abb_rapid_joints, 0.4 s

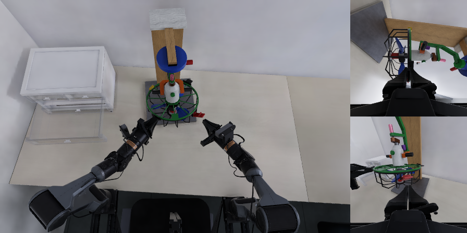R joints 2 76 -25 -47 -45 40, 322 -131 226, 74 64 -21, 62 -77 -15, 0. L joints -42 73 -27 -12 -30 -90, 308 86 248, 83 -52 -20, 25 4 97, 5. Camera -6 -3 1088, 37 0 -93, 6 -100 2
T_ROB_R: MoveAbsJ [1.7,76.4,-25.1,-46.9,-45.2,40.1], vmax, fine, tool0;
T_ROB_R: g_MoveTo 0.0;
T_ROB_L: MoveAbsJ [-41.5,72.7,-27.1,-12.1,-30.1,-89.7], vmax, fine, tool0;
T_ROB_L: g_MoveTo 4.9;

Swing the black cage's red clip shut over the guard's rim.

T_ROB_R: MoveAbsJ [5.3,77.4,-31.7,-45.9,-39.0,41.6], vmax, fine, tool0;
T_ROB_L: MoveAbsJ [-41.5,72.0,-27.2,-11.2,-29.5,-90.5], vmax, fine, tool0;
T_ROB_L: g_MoveTo 0.0;
